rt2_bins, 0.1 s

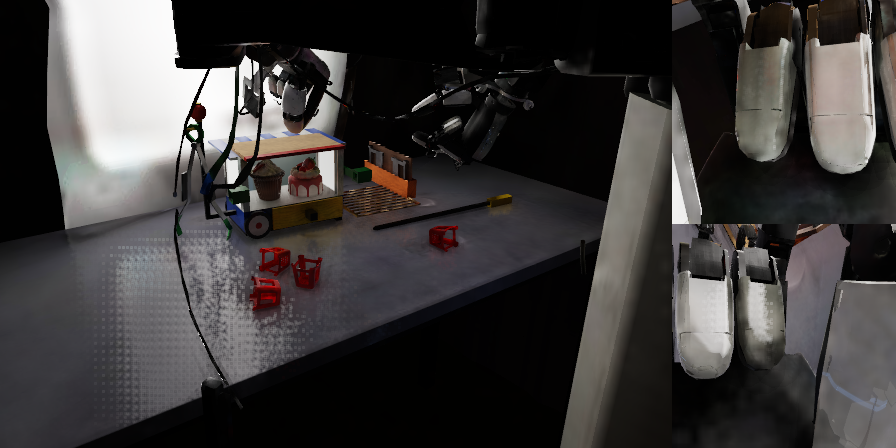R 406 -141 193, 99 16 -7, 7 -1 100, 26, tips 41 96 68, 43 43 73, 27 74 5, 41 73 -7, 56 69 -19. L 522 41 189, -31 -23 -92, 51 -86 4, 1, tips 35 -87 69, 35 -59 71, 19 -74 13, 33 -75 -3, 47 -74 -14. Camera -288 583 412, 73 -56 -38, -61 -79 0

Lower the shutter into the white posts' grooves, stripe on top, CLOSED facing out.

0 132 137 126 128 130 125 194 128 128 128 128 128 128 128 128 128 128 128 128 128 128 128 128 126 133 123 121 127 238 128 128 128 128 128 128 128 128 128 128 128 128 128 128 128
